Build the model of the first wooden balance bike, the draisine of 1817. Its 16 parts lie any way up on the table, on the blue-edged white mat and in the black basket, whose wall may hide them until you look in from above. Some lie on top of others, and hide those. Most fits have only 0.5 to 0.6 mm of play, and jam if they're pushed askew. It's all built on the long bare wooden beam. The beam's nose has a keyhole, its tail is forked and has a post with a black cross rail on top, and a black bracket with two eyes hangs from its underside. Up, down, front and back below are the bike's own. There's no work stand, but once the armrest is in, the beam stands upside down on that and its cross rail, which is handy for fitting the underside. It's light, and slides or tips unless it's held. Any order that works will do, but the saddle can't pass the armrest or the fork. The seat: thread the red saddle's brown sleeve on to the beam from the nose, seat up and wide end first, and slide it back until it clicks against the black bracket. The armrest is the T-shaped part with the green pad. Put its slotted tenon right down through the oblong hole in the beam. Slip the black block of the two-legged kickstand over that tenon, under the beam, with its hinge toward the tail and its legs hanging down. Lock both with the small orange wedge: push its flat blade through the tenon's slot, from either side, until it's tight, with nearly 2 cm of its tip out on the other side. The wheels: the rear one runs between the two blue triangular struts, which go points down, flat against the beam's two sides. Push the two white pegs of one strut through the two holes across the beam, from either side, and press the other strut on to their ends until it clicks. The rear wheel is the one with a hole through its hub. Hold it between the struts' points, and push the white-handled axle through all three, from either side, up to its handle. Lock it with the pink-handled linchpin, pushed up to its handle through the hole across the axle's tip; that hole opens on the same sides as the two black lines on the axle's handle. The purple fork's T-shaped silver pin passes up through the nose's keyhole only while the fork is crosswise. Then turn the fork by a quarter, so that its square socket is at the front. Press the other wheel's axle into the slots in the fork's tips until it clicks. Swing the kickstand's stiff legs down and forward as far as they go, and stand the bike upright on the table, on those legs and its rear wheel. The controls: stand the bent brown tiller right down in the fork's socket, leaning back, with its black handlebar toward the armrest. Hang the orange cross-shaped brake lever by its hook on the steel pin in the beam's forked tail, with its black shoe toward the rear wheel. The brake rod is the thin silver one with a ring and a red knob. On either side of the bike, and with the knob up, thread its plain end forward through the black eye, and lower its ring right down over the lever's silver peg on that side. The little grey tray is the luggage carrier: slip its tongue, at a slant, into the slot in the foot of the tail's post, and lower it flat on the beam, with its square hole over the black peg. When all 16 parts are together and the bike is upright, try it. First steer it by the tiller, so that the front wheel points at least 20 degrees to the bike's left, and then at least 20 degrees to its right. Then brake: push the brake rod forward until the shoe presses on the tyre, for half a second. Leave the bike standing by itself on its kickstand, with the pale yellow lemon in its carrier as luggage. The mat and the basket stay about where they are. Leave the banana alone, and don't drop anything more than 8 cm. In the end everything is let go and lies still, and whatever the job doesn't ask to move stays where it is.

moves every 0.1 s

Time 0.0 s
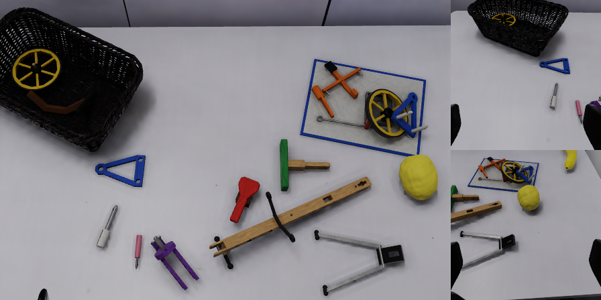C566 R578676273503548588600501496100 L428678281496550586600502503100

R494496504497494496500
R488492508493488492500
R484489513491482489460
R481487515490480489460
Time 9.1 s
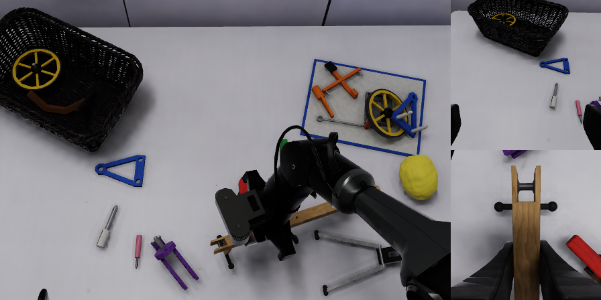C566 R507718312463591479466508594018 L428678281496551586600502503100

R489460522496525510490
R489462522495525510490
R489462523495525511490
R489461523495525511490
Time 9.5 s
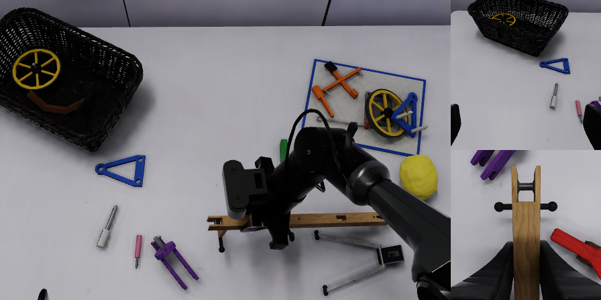C566 R506713316454587482491515598018 L428678281496551586600502503100

R490460524495525511490
R491459524494524511490
R492458524494524512490
R492457524494524512490
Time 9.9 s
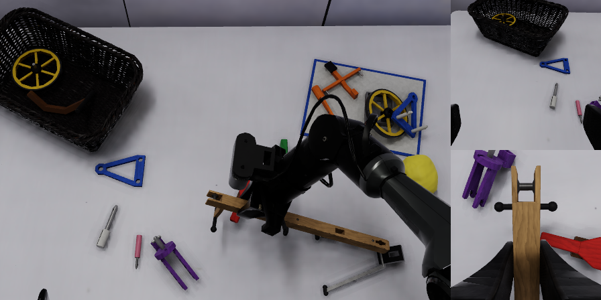C566 R505708321444582487515526595018 L428678281496551586600502503100

R493456524494524512490
R494455525493523512490
R495455525493523513490 L508495505500505499500
R496454525493523513490 L516490511501509498500
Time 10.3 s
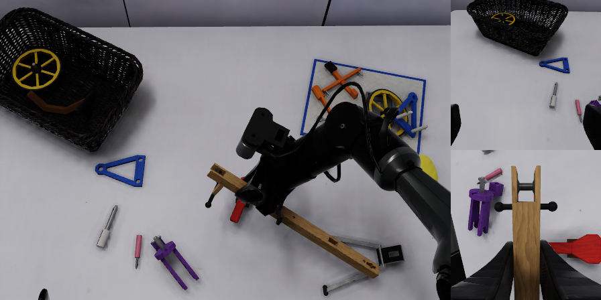C566 R505702326436576492535539585018 L429679282498551586600501502100

R497454524493522513490 L526484518502515497460
R497454524493521512490 L533477523503518495460
R497459520496516511490 L529478519504515496465
R498459518497514511490 L530477520504515495485
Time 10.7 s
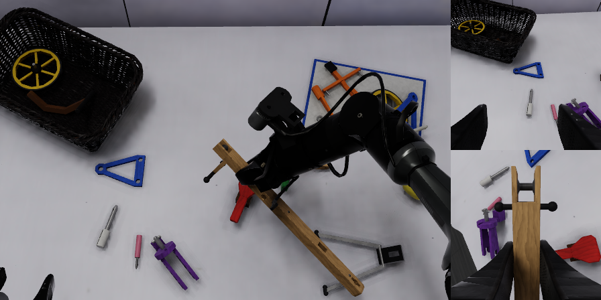C566 R505696331429570498549552570018 L438674287515551585599498484052

R499458518497514511490 L532476522504515494495
R499458518497514511490 L532476522504515494500
R500457519497514511490 L534475524504514493500
R500457518497514511490 L535476525504514492500
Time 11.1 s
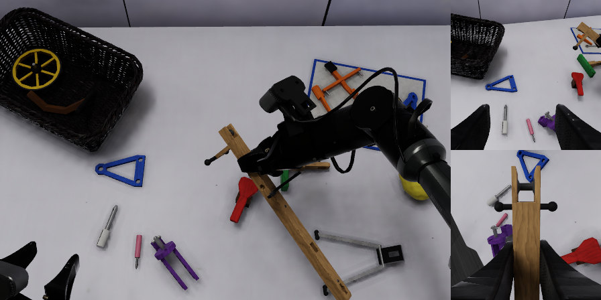C566 R506692334425566502554560559018 L447669293530549582595493470052

R501457518496514511490 L536476526503514492500
R502456518496514512490 L537477527503513491500
R502455518496514512490 L536479528503511491500
R503455518496514512490 L535480529503510491500
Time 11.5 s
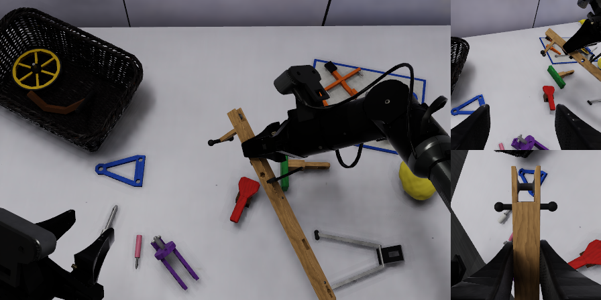C566 R507687337421561507557569544018 L459664301546546576589485456052

R503454518496514512490 L535484530502508492500
R504454517496514512490 L536487531502507492500
R504454517496513512490 L535489531501506492500
R505453516496513513490 L534494532500504493500
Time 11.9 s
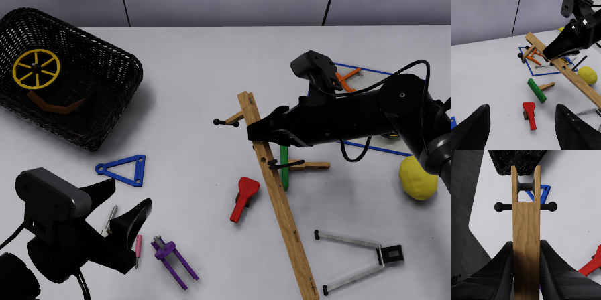C566 R509682341418555514557578526018 L472662311556543571582478448052

R505452516496513513490 L534498532500503494500
R506452516496513513490 L533502531499501494500
R507452515496512513490 L531507530499500496500
R508452515496512514490 L530512529498499497500
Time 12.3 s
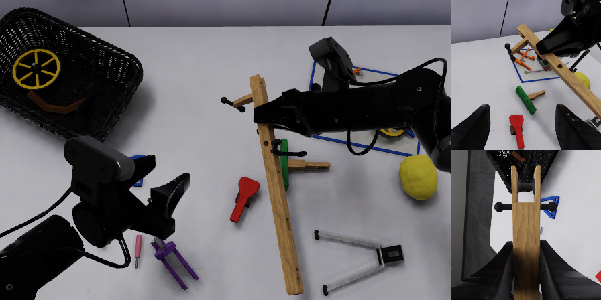C566 R511677345415550519552584512018 L482666319559544568581473447052

R508452514496512514490 L529515528498499499500
R508451514496512514490 L528518526498498500500
R509450514496511514490 L527522524497497501500
R509450513497511514490 L525525522497496502500
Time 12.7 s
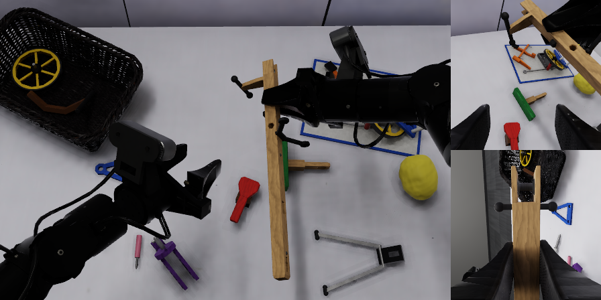C566 R514672348413543525544590497018 L491674327557548566582473449052

R510450512497510514490 L523529519497496503500
R510450511497510513490 L522531516497496504500
R510451510497509513490 L521532514497496505500
R507457507500507510490 L519534512497495506500
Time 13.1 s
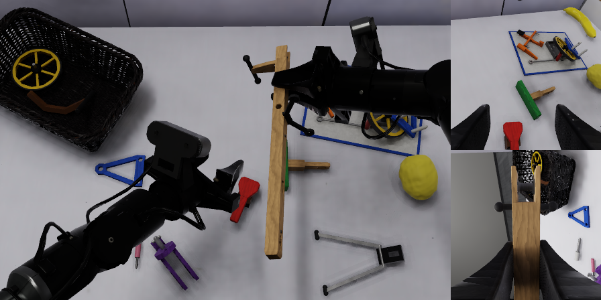C566 R517666352412537530533593483018 L500688331551555566585476453052

R504462504504504508490 L517535510497495507500
R502466502506502506490 L515536509497495508500
R502468501506501505490 L513538506497496509500
R502469501506501504490 L511540503497496509500
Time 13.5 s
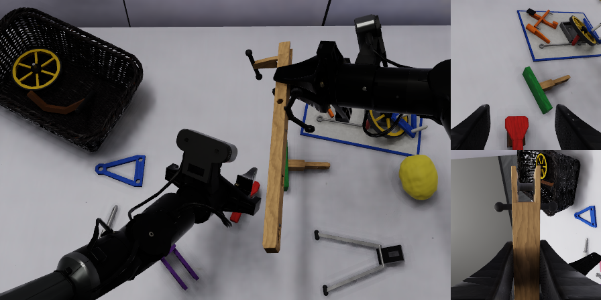C566 R517664352412536531532593482018 L503700333544562565589483457052

R502469501506501504490 L510539501497496510500
R501474500506501503490 L507525501498497507500
R501483500504501502490 L504521500499497506500
R500493500 L503520499499497506500
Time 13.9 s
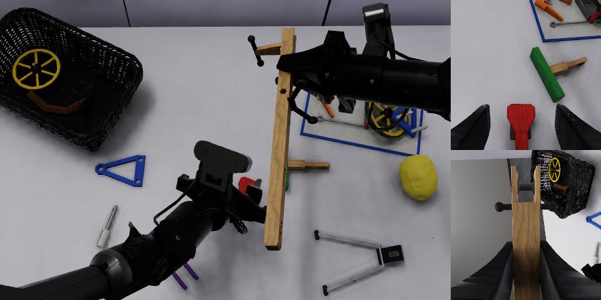C566 R517657352411531534529595487018 L505710332536567565591490460052

L503521499499498506500
L503519498499498506500
L502513499500498504500
L502510499500499504500
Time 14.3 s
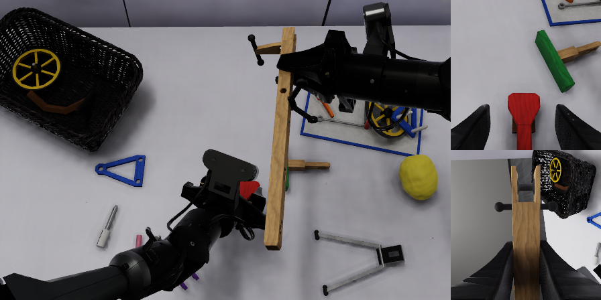C566 R517657352411531534529595487018 L506717331531570564592495461052

L502508499500499503500
L502508499
L502508499500499503500
L502507499
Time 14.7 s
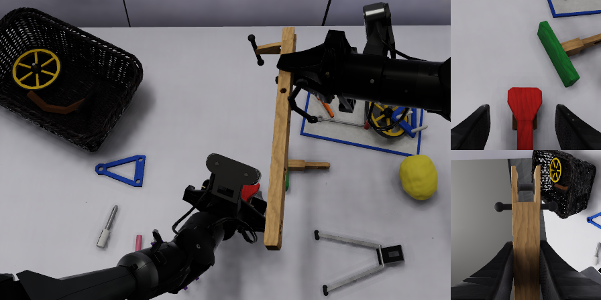C566 R517657352411531534529595487018 L506720331528571564592498462052

L501507499500499503500
L501505500
L501502500
hold
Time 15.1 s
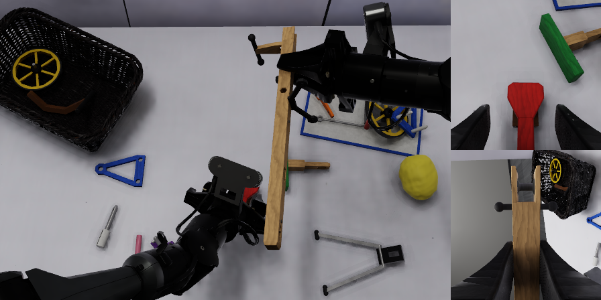C566 R517657352411531534529595487018 L506722331526572564593500462052

L502499500
hold
L502499500
hold
